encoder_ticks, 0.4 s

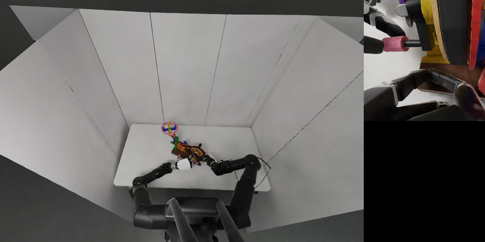R joints -65 -41 113 -18 93 8 -59, 428 -101 31, -4 78 -62, 91 -23 -34, 0, tips -3 146 169, -4 162 173, -9 119 109, -35 125 113, -59 129 105. L joints -32 24 -70 22 82 0 57, 407 -60 78, 54 -68 -49, -35 -71 61, 30, tips 8 123 181, 8 176 179, 12 121 112, 39 124 115, 64 129 106. Camera -107 55 1200, 64 -1 -77, 1 -100 1
1306,1585,3330,1847,3101,2142,1377,0,-3,146,169,-4,162,173,-9,119,109,-35,125,113,-59,129,105,1684,2324,1247,2293,2982,2050,2694,30,8,123,181,8,176,179,12,121,112,39,124,115,64,129,106

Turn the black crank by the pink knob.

1313,1588,3338,1853,3105,2148,1383,0,-3,146,169,-4,162,173,-9,119,108,-35,125,113,-59,129,105,1699,2447,1294,2153,2930,2057,2612,37,8,124,180,8,176,179,12,121,112,39,124,115,64,129,106
